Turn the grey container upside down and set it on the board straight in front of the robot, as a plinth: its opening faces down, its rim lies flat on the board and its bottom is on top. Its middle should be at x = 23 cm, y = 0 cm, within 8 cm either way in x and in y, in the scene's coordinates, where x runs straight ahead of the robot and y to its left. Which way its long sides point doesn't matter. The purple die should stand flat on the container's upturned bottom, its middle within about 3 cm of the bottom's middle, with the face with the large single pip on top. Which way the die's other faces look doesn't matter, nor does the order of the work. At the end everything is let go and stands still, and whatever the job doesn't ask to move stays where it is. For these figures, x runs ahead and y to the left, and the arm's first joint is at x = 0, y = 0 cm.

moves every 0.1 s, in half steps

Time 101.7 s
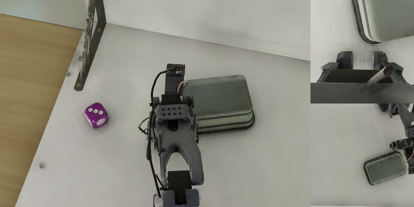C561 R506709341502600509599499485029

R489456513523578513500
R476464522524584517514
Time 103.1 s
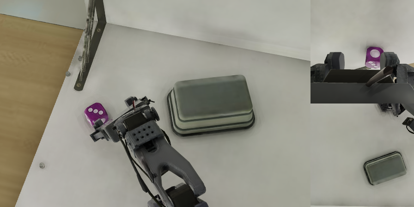C561 R478701353476584548418509443058

R478496501497526525500
R490496500499514513500
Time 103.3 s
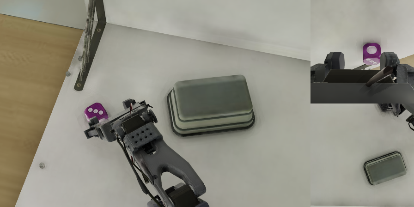C561 R476700353474583549413502450058

R496498501
hold
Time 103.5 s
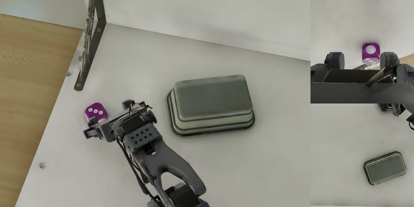C561 R476701353474583549413502450058

hold
R498496502
R498496502
hold
R489504505500498502500
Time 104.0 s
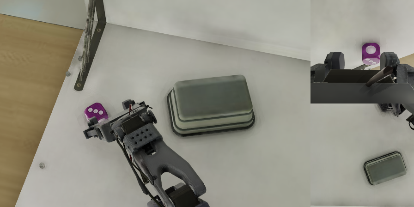C561 R476700353473582550413502450058

R477510509500494502500
R469528515500492500500
